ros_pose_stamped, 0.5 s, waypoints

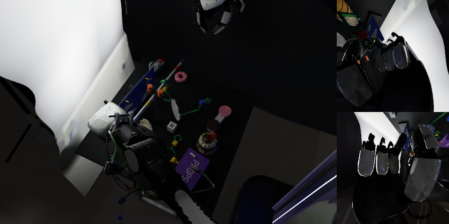R 428 -290 203, -12 56 -82, -98 -21 -1, 16, tips 36 92 69, 38 50 74, 22 74 7, 37 72 -7, 50 71 -23. L 523 148 158, -11 -59 -80, 99 -17 -1, 30, tips 24 -98 78, 24 -42 80, 19 -76 9, 34 -74 0, 49 -77 -18. Camera 273 443 832, 21 -50 -84, -92 -40 0
right_pose: {position: {x: 0.4282, y: -0.2897, z: 0.2031}, orientation: {x: -0.743, y: 0.597, z: 0.233, w: 0.192}}
right_gripper: {position: 0.0162}
right_thumb: {thumb_x: 0.0359, thumb_y: 0.0921, thumb_z: 0.0692}
right_index: {index_x: 0.0380, index_y: 0.0504, index_z: 0.0739}
right_middle: {middle_x: 0.0219, middle_y: 0.0743, middle_z: 0.0067}
right_ring: {ring_x: 0.0375, ring_y: 0.0722, ring_z: -0.0066}
right_little: {little_x: 0.0495, little_y: 0.0715, little_z: -0.0225}
left_pose: {position: {x: 0.5233, y: 0.1480, z: 0.1581}, orientation: {x: 0.726, y: 0.612, z: -0.243, w: 0.201}}
left_gripper: {position: 0.0300}
left_thumb: {thumb_x: 0.0244, thumb_y: -0.0982, thumb_z: 0.0781}
left_index: {index_x: 0.0243, index_y: -0.0416, index_z: 0.0797}
left_middle: {middle_x: 0.0190, middle_y: -0.0758, middle_z: 0.0090}
left_ring: {ring_x: 0.0344, ring_y: -0.0743, ring_z: 0.0002}
left_little: {little_x: 0.0488, little_y: -0.0773, little_z: -0.0183}

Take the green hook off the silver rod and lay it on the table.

right_pose: {position: {x: 0.4283, y: -0.2896, z: 0.2031}, orientation: {x: -0.743, y: 0.597, z: 0.234, w: 0.193}}
right_gripper: {position: 0.0210}
right_thumb: {thumb_x: 0.0360, thumb_y: 0.0912, thumb_z: 0.0690}
right_index: {index_x: 0.0380, index_y: 0.0512, index_z: 0.0736}
left_pose: {position: {x: 0.5304, y: 0.1998, z: 0.1635}, orientation: {x: 0.739, y: 0.605, z: -0.222, w: 0.196}}
left_gripper: {position: 0.0146}
left_thumb: {thumb_x: 0.0244, thumb_y: -0.0983, thumb_z: 0.0781}
